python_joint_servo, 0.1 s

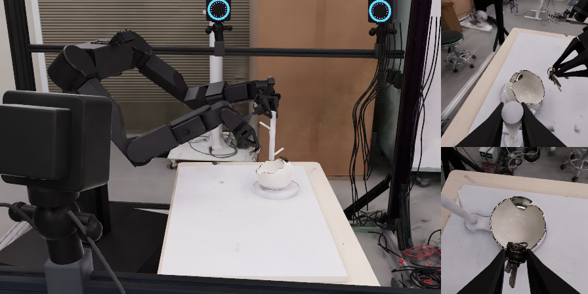R joints -43 0 28 -75 -21 -1 71, 600 5 201, 58 34 -74, 49 -87 -2, 25. L joints 48 -22 -14 60 48 -51 -50, 620 170 261, 53 -74 -42, -81 -58 1, 20. Camera 1081 -1664 819, -32 88 -34, 94 34 0
right.servo_j([-0.754, -0.009, 0.484, -1.310, -0.364, -0.017, 1.247])
right.gripper.move(0.025)
left.servo_j([0.844, -0.390, -0.251, 1.046, 0.829, -0.893, -0.881])
left.gripper.move(0.020)

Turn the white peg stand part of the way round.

right.servo_j([-0.768, 0.015, 0.519, -1.300, -0.388, -0.005, 1.223])
right.gripper.move(0.021)
left.servo_j([0.839, -0.384, -0.251, 1.053, 0.822, -0.887, -0.878])
left.gripper.move(0.000)
